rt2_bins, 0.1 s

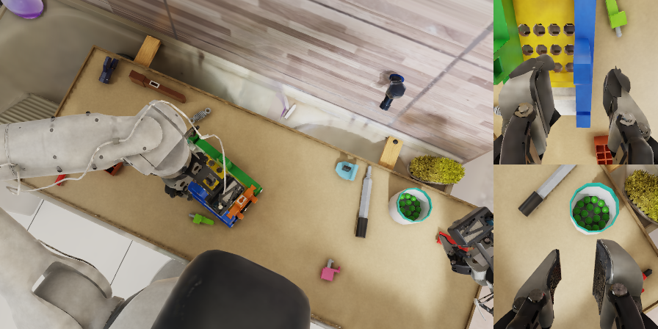R 386 -329 208, 36 55 -75, 84 -54 2, 27. L 284 156 150, -6 -24 -97, -96 27 0, 38. Camera 189 1 1060, 19 8 -98, 40 -91 0

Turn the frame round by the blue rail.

0 128 128 128 128 128 128 198 128 128 126 128 128 128 172
